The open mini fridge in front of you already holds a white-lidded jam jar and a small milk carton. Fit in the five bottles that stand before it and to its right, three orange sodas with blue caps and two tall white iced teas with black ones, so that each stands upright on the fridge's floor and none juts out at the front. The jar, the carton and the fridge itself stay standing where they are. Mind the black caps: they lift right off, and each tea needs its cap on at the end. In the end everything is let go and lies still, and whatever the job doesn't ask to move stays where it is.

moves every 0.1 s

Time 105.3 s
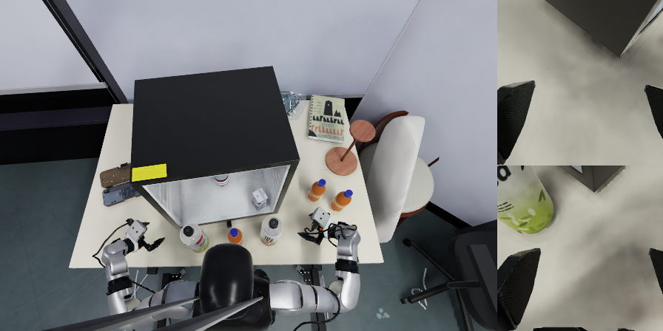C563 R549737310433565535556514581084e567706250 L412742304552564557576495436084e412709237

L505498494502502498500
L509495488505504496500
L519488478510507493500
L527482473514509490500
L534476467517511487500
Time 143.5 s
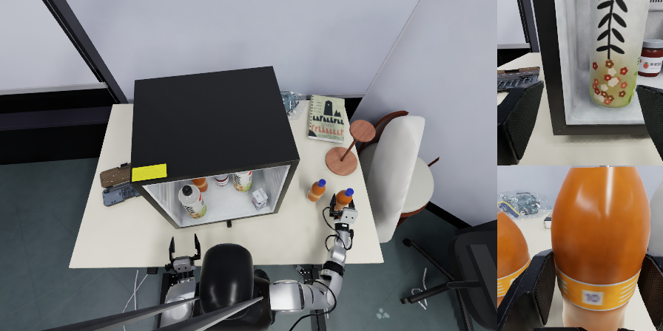C563 R586728335515499599599501485056e557721250 L442724297486489598599507515071e444714208

R455500481500492501490
R444498479500490501490
R438496478501489501490
R436494477501489500490
R436494476500489499490
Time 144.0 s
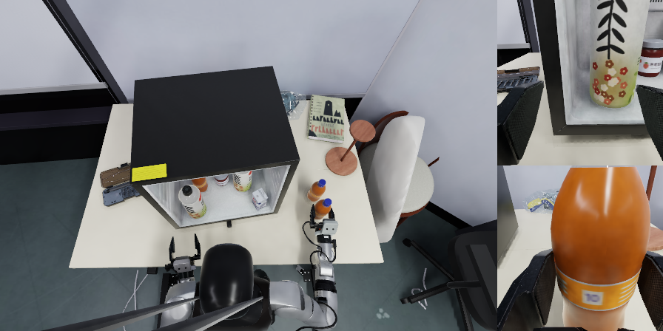C563 R563727325501499600600502499056e555721235 L442724297486489598599507515071e444714208

R435494476500489499490
R434494476500489500490
R434494477500489500490
R433494478500488500490
R433494482500488499490
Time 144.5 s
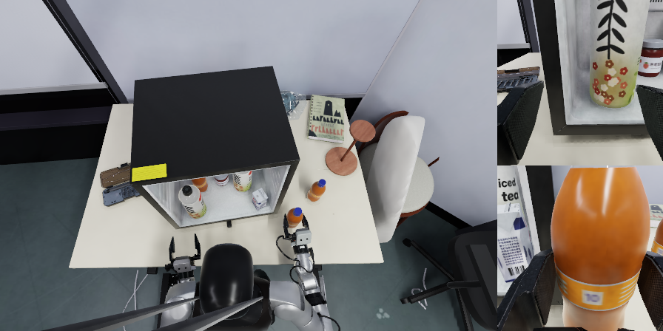C563 R538724317486498599599501514056e551720227 L442724297486489598599507515071e444714208

R432494486500488500490
R431494493499488500490
R431493499499487500490
R436495504498488500490
R442498507497490500490
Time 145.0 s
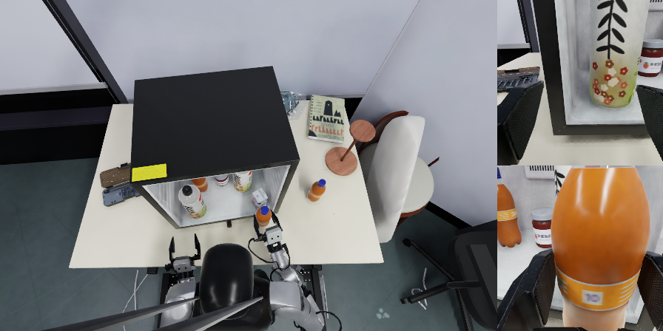C563 R507719317466496594594500534056e546728236 L442724297486489598599507515071e444714208

R448500512497492500490
R451502515497492500490
R450505523497492499490
R447506529497492499490
R446506534498493499490
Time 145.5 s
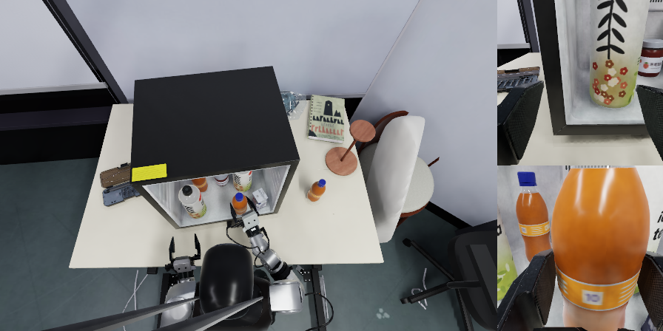C563 R486717329455496589589500545056e535734256 L442724297486489598599507515071e444714208

R447507536497493499490
R453510532498494499490
R459510527499495500490
R471514518499497500490
R478514510
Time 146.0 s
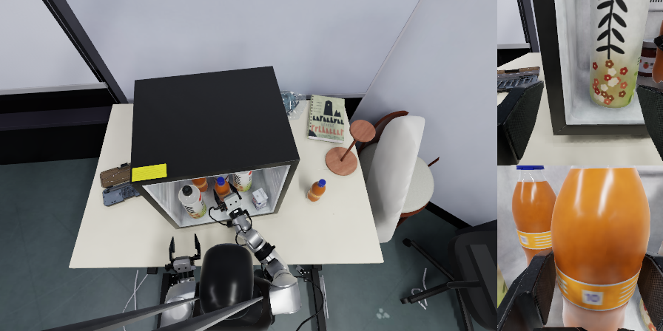C563 R471723343450501587587501550056e523732270 L442724297486489598599507515071e444714208

R485512501
R487507497503497501490
R488503495502497500490
R488503494500497499490
R488503493499497499490
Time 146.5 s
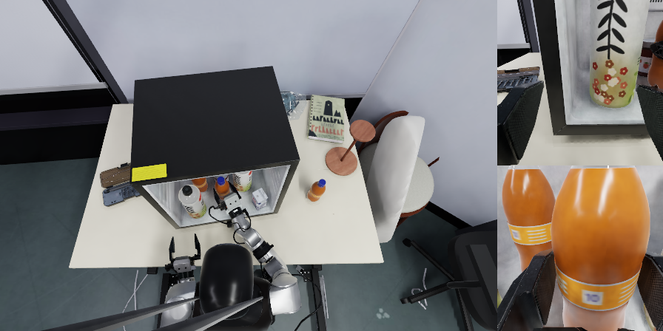C563 R471724344451497587587501549056e522732270 L442724297486489598599507515071e444714208

R488503493499497499490
R488503493499497499490
R488503493499497499490
R490503494
R494502496
R497502497
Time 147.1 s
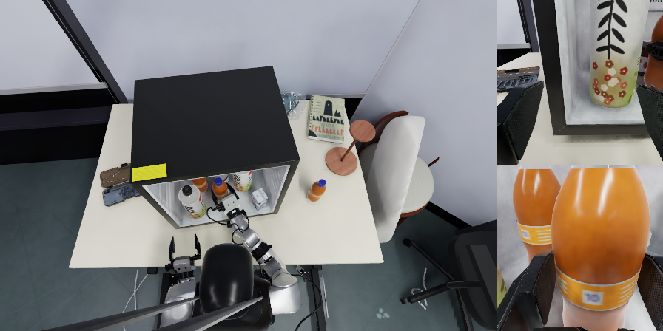C563 R469724343449497586586501551056e521732270 L442724297486489598599507515071e444714208

R498502498
R499502499
R500502500
hold
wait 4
R500502500500500500522
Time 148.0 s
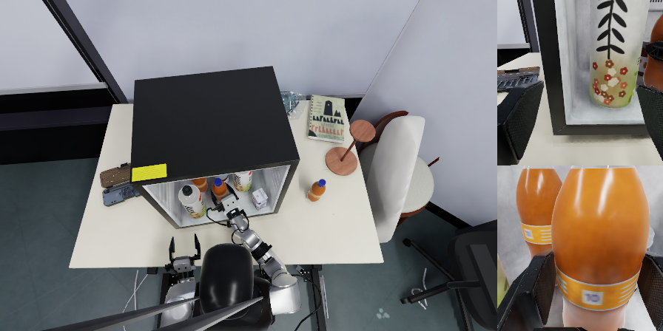C563 R468725343449498586586501551057e521732269 L442724297486489598599507515071e444714208

R500501500500500500522
R501500500500501500518
R501492501
R501492501
R500494501
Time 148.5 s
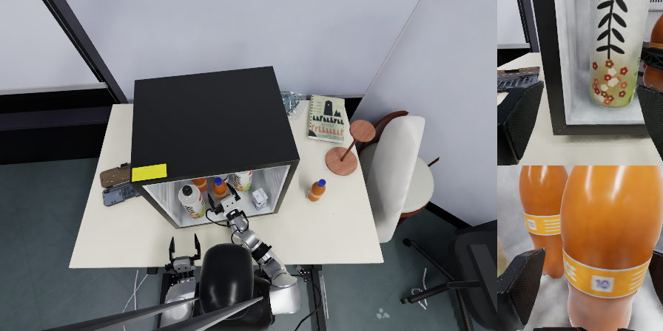C563 R467726342448500585585501552076e521732269 L442724297486489598599507515071e444714208

R500495501
R505497493
R510498485
R516500475
R518501469
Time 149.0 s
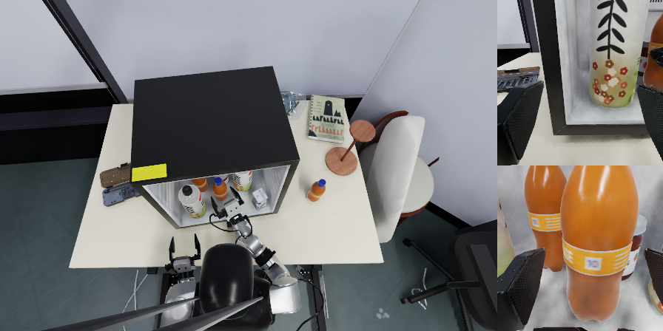C563 R472726336449498586586501551076e525734263 L442724297486489598599507515071e444714208

R522501466501502500500
R524502466501504500500
R532504464502507501500
R539504462502509502500
R541503467502510502500
